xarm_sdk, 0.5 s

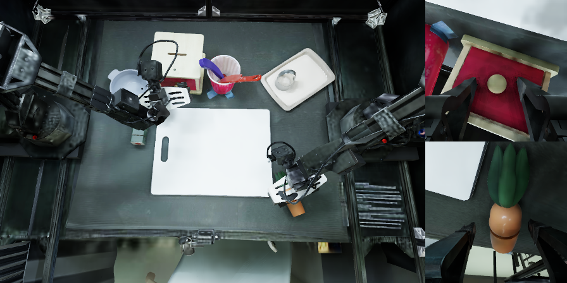R -204 -243 35, -24 -10 -97, 38 -93 0, 59. L 126 95 58, 76 -24 -61, 2 94 -34, 48. Camera -240 -10 775, 26 -1 -97, 1 -100 1
right.set_servo_cartesian([-204.3, -243.0, 34.5, -180.0, 14.8, 22.2])
right.set_gripper_position(818)
left.set_servo_cartesian([126.0, 95.0, 58.0, -150.7, 45.7, -159.5])
left.set_gripper_position(674)

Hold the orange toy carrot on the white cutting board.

right.set_servo_cartesian([-200.6, -242.2, 22.7, -180.0, 14.9, 21.9])
right.set_gripper_position(825)
left.set_servo_cartesian([100.5, 96.1, 62.4, -150.8, 45.7, -159.6])
left.set_gripper_position(800)
